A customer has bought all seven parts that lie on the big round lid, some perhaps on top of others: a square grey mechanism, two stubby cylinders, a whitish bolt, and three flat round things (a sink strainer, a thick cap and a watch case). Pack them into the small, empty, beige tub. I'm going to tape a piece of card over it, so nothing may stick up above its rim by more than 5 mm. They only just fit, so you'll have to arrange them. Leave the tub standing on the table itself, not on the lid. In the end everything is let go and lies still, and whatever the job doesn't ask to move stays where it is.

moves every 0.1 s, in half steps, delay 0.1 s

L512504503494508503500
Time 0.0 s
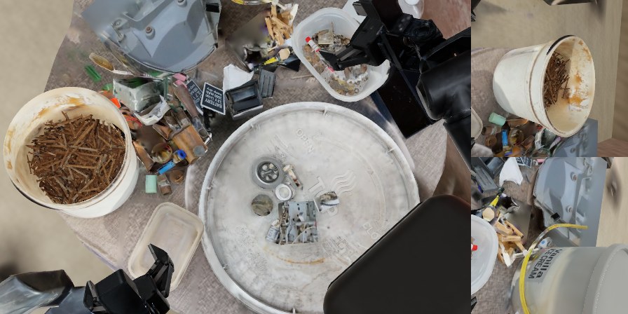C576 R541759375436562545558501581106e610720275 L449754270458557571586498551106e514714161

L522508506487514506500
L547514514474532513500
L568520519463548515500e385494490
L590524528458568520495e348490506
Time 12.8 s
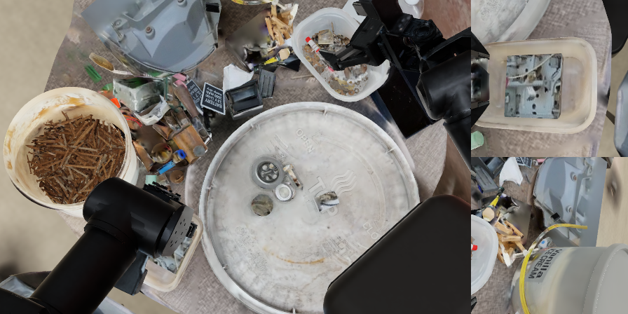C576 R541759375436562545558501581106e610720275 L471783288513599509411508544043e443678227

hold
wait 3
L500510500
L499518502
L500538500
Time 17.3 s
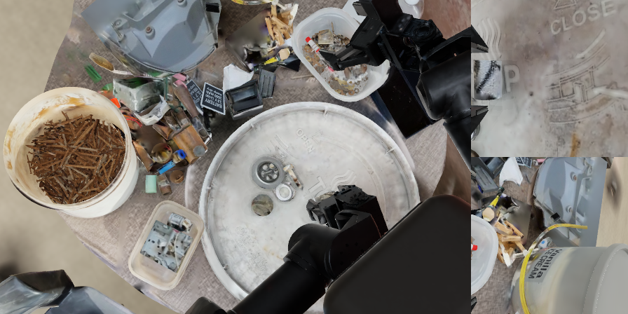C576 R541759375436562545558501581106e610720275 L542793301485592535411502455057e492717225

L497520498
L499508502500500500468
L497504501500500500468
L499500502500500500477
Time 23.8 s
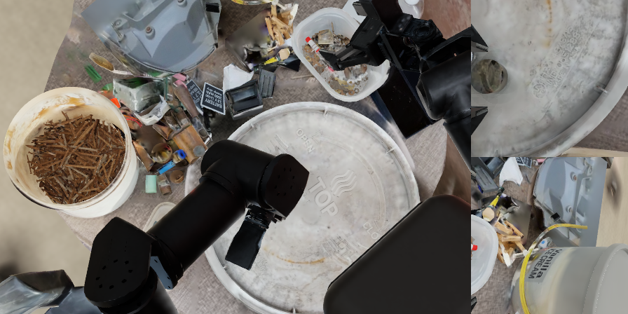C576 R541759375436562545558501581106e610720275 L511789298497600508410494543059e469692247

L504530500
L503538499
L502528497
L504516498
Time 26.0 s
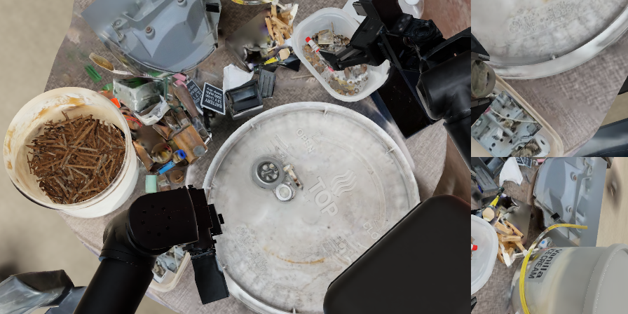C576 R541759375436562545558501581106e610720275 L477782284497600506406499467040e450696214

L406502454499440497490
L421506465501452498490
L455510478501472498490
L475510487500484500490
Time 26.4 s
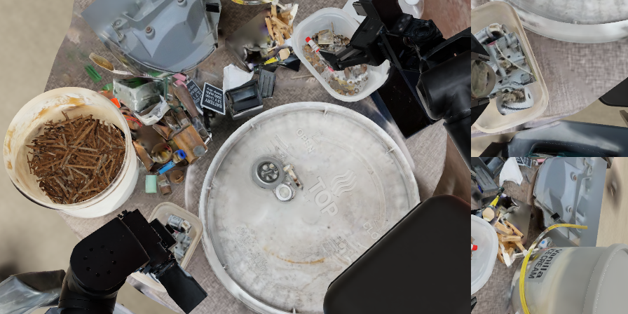C576 R541759375436562545558501581106e610720275 L459783275496600504426500433040e446694200

L492506498500494500490
L496500500
hold
hold
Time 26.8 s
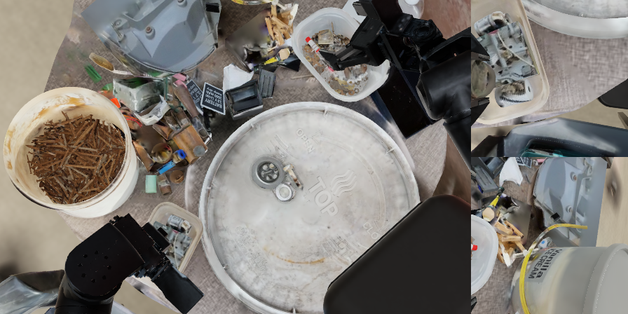C576 R541759375436562545558501581106e610720275 L457784274496600504429500430040e446694199

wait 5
L500508500499500497490
L500518500500500496490
L499528502500500496490
L502534501
L503526499
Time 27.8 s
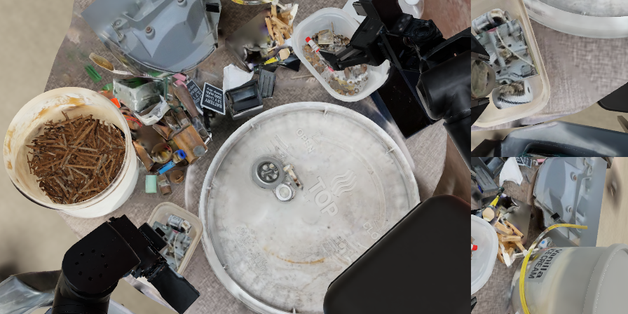C576 R541759375436562545558501581106e610720275 L456788275499600505429502430040e446695200

L504516498
L504508498498500499514
L504506498498500499511
L503504499498500499509
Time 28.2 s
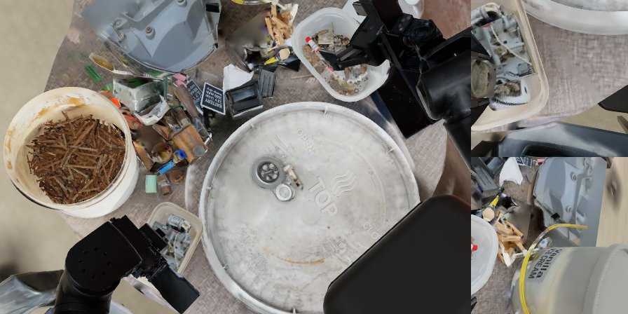C576 R541759375436562545558501581106e610720275 L457790275499600504429502430045e447696201

hold
hold
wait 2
L502490501
L502478501
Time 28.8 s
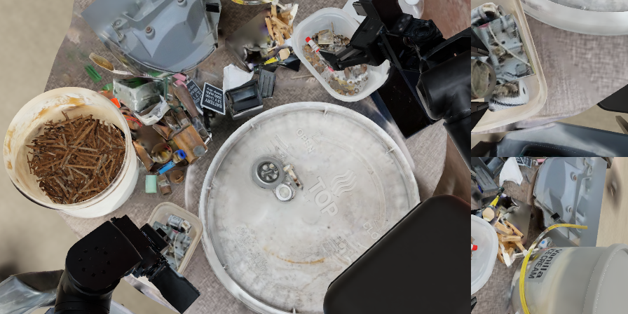C576 R541759375436562545558501581106e610720275 L457790274499600503429502430049e447696201

L517466515503500502500
L529460526507500504500
L564470549509502505508
L585480564509502508508
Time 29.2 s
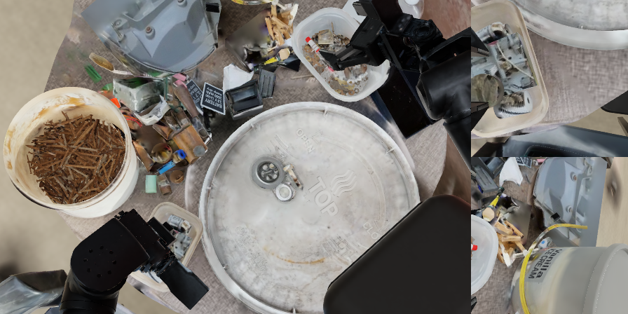C576 R541759375436562545558501581106e610720275 L462783279495600506429501429052e449697203

L613492581513504510513
L621504583512504512509
L630508583513504510512
L625508583512504512508
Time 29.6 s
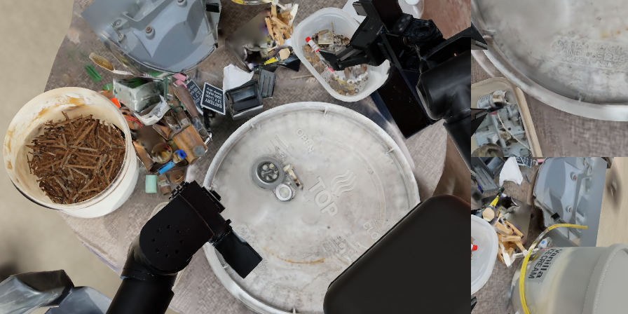C576 R541759375436562545558501581106e610720275 L481782294488598514428501431064e457704212

L621512578510504511511
L620512580510504511508
L597518564508502510509
L579520551508502507505
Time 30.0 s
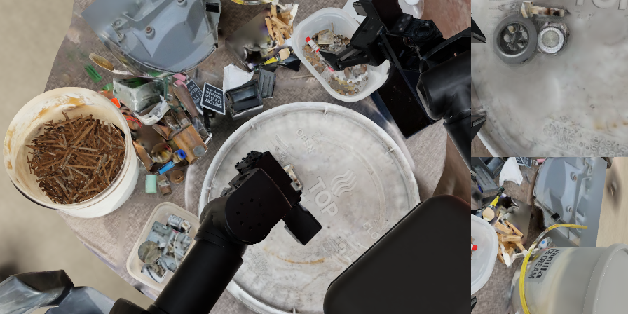C576 R541759375436562545558501581106e610720275 L504784311480595522426500432076e473709226

L544522528
L525520513501500503500
L505514503
L504506500
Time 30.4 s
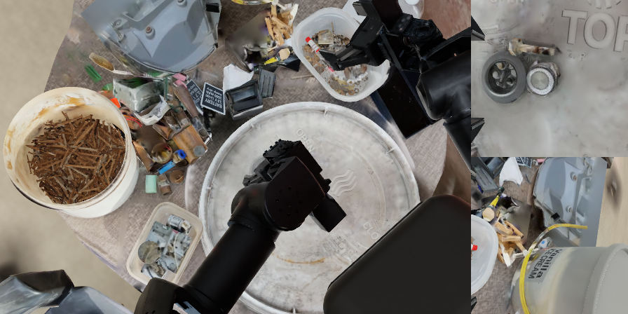C576 R541759375436562545558501581106e610720275 L512787316477594525426499433080e482710233

hold
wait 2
L502508501499500497500
L500518500
L498530499495500497500
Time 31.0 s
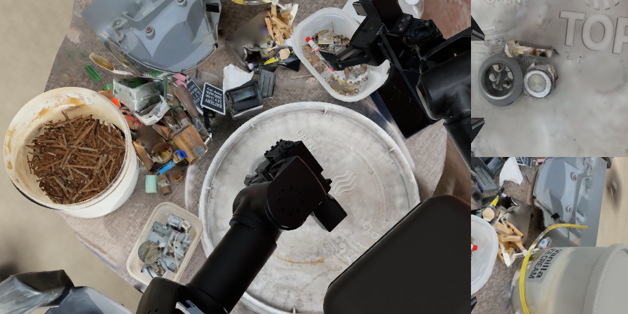C576 R541759375436562545558501581106e610720275 L512789317477594525426500433080e483710233

L499536497495502497500
L501528498
L498518499
L500508500500500500464
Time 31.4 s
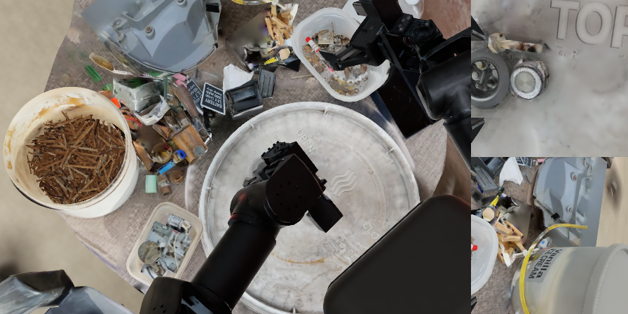C576 R541759375436562545558501581106e610720275 L512795316479595523426500433080e485710235

L501502498500500500464
L501500498500500500473
L500500500500500500487
L498500499500500500487
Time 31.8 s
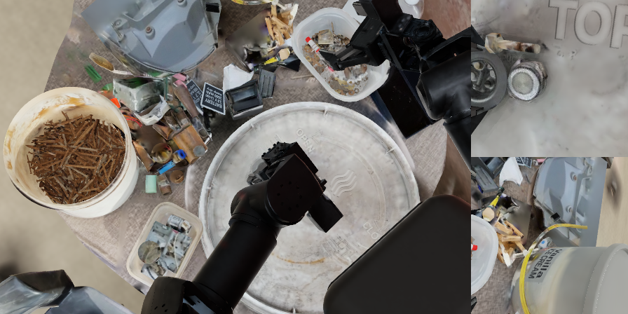C576 R541759375436562545558501581106e610720275 L512795316479595523426500433057e485710235

L498500499500500500487
L497492498
L493484496497504501490
L474472485496518500490e446484494
L453464477497528498490
L417464460496546500490
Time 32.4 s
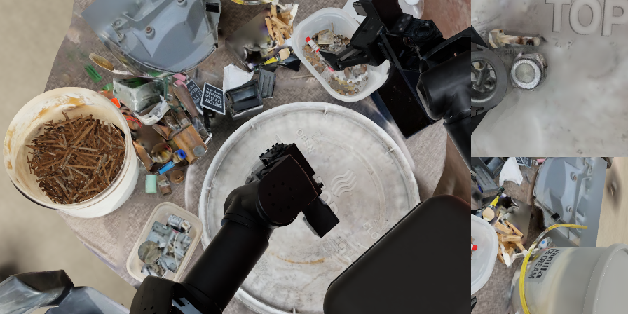C576 R541759375436562545558501581106e610720275 L509791313483596522419499442057e476707232

L403466445492560498490
L382468437495566501490
L379468438497568501490
L380474436497568501490
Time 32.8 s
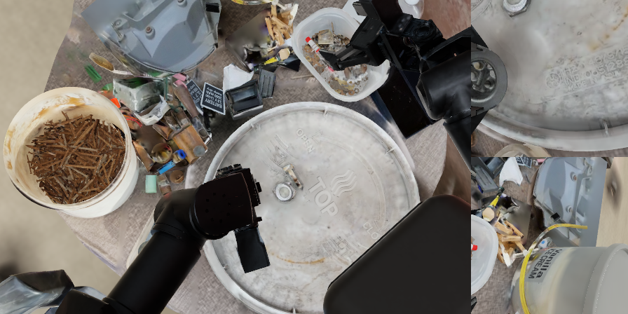C576 R541759375436562545558501581106e610720275 L493786302495597523402500479057e457698227

L383476438500568500490
L405486449502554501490
L423496457502540501490
L458504473502524501490
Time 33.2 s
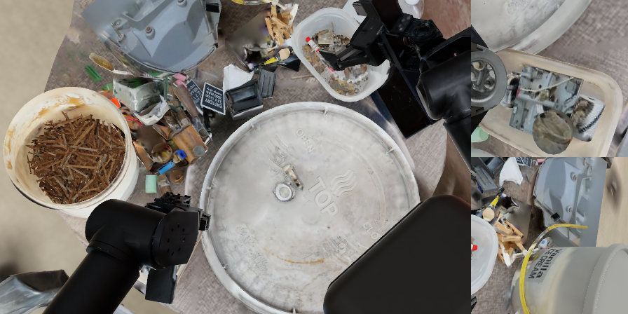C576 R541759375436562545558501581106e610720275 L473783291507597524403501523057e443684219

L474508485501510503490
L496506495
L497502498
hold
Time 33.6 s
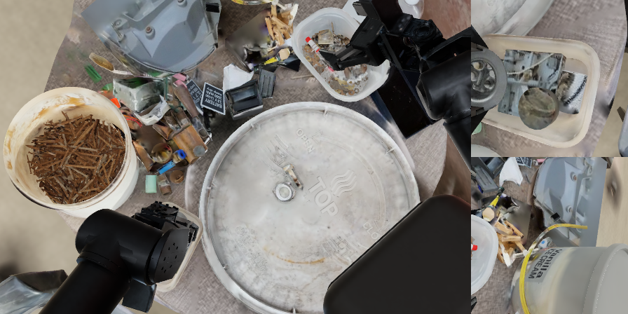C576 R541759375436562545558501581106e610720275 L469784288508597524405500530057e440681217

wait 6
L500508500497500501490
L501518498496500502490
L505526499
L506532497496502502490
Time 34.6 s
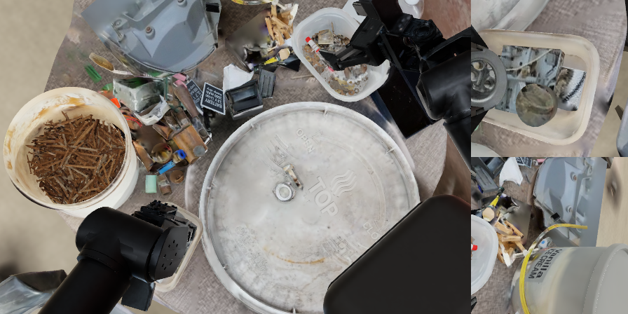C576 R541759375436562545558501581106e610720275 L468786288507597523405499530057e441682218

L506524497
L507514500
L504506500498500499514
L504504500498500499514
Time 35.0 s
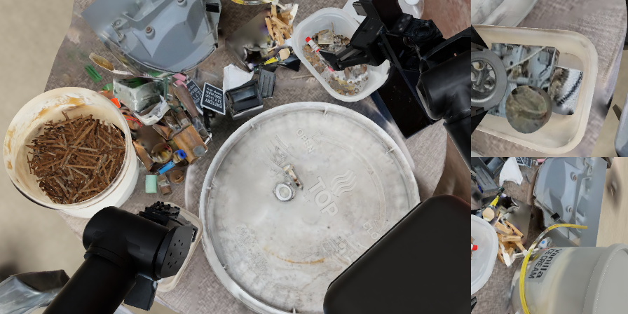C576 R541759375436562545558501581106e610720275 L468790288506598521405499530058e443684220

L504502500500500500512
hold
hold
hold
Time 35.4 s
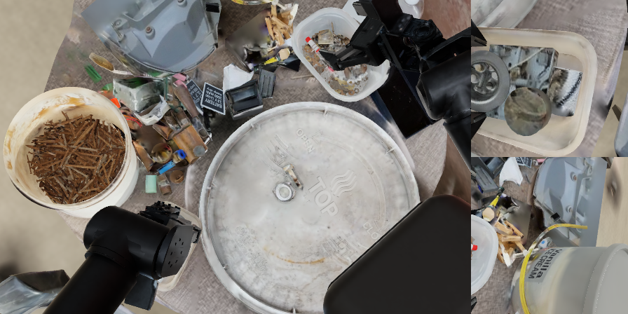C576 R541759375436562545558501581106e610720275 L468791288506598521405499530070e443684220

hold
L504488500
L504478500
L520468509500506500500
L536464517500512500500
L579472531502524501500
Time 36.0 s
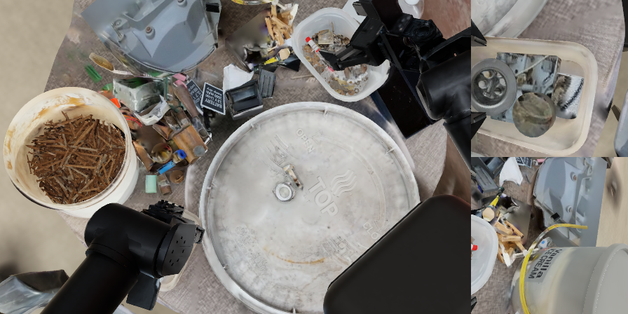C576 R541759375436562545558501581106e610720275 L471787288506598520406499533070e443683221

L605482539502532504500
L632498543501540503494
L638508546501544503494
L640516546502544504492
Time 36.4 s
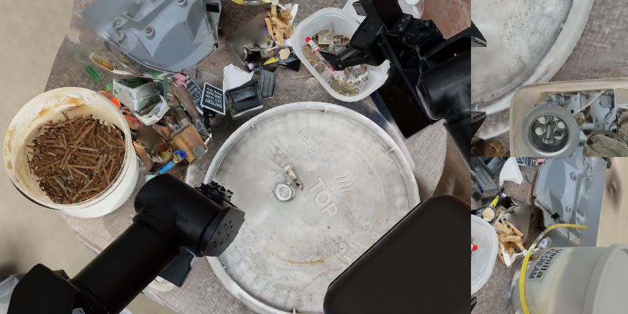C576 R541759375436562545558501581106e610720275 L493784296509598520416497554067e450684234

L637518544502542504495
L614522535501534503495
L592524529501528503500e577522543
L552524514501516503500e552524519
